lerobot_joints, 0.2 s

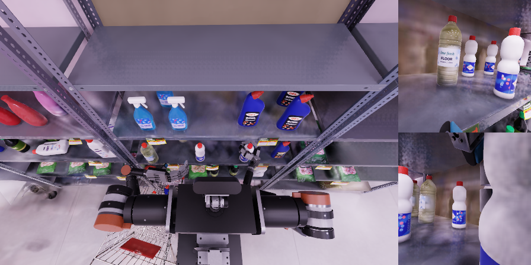R joints 110 -94 13 81 -75 -98 0, 421 -193 171, 46 89 7, -78 36 51, 0, tips -99 -76 128, -80 -81 110, -55 -96 105, -31 -113 103. L joints -79 -78 -113 107 -113 -115 -25, 319 264 72, 94 -25 -24, -8 -84 54, 137, tips -104 37 147, -151 196 132, -123 216 130, -91 229 130. Camera -104 43 1227, 50 3 -86, 1 -100 -2
{"right_j1.pos": 110.1, "right_j2.pos": -94.3, "right_j3.pos": 12.6, "right_j4.pos": 80.7, "right_j5.pos": -74.6, "right_j6.pos": -98.3, "right_j7.pos": 0.0, "right_grip.pos": 0, "right_thumb_x.pos": -98.8, "right_thumb_y.pos": -75.5, "right_thumb_z.pos": 128.1, "right_index_x.pos": -79.9, "right_index_y.pos": -81.4, "right_index_z.pos": 110.4, "right_middle_x.pos": -54.5, "right_middle_y.pos": -95.7, "right_middle_z.pos": 104.6, "right_ring_x.pos": -31.0, "right_ring_y.pos": -113.2, "right_ring_z.pos": 103.0, "left_j1.pos": -78.6, "left_j2.pos": -77.7, "left_j3.pos": -113.1, "left_j4.pos": 107.2, "left_j5.pos": -112.8, "left_j6.pos": -115.5, "left_j7.pos": -24.7, "left_grip.pos": 94, "left_thumb_x.pos": -103.9, "left_thumb_y.pos": 37.3, "left_thumb_z.pos": 146.7, "left_index_x.pos": -151.4, "left_index_y.pos": 196.3, "left_index_z.pos": 132.1, "left_middle_x.pos": -123.2, "left_middle_y.pos": 215.6, "left_middle_z.pos": 129.9, "left_ring_x.pos": -91.3, "left_ring_y.pos": 228.8, "left_ring_z.pos": 129.8}

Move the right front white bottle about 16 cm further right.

{"right_j1.pos": 109.6, "right_j2.pos": -93.5, "right_j3.pos": 13.1, "right_j4.pos": 80.3, "right_j5.pos": -74.8, "right_j6.pos": -99.0, "right_j7.pos": 0.9, "right_grip.pos": 0, "right_thumb_x.pos": -98.2, "right_thumb_y.pos": -76.2, "right_thumb_z.pos": 127.5, "right_index_x.pos": -79.7, "right_index_y.pos": -81.1, "right_index_z.pos": 110.1, "right_middle_x.pos": -54.6, "right_middle_y.pos": -95.9, "right_middle_z.pos": 104.8, "right_ring_x.pos": -31.0, "right_ring_y.pos": -113.2, "right_ring_z.pos": 103.0, "left_j1.pos": -78.9, "left_j2.pos": -84.6, "left_j3.pos": -106.7, "left_j4.pos": 107.4, "left_j5.pos": -103.8, "left_j6.pos": -110.7, "left_j7.pos": -19.0, "left_grip.pos": 95, "left_thumb_x.pos": -104.3, "left_thumb_y.pos": 36.9, "left_thumb_z.pos": 146.8, "left_index_x.pos": -151.3, "left_index_y.pos": 196.2, "left_index_z.pos": 132.2, "left_middle_x.pos": -122.8, "left_middle_y.pos": 215.1, "left_middle_z.pos": 130.1, "left_ring_x.pos": -91.2, "left_ring_y.pos": 228.7, "left_ring_z.pos": 129.9}
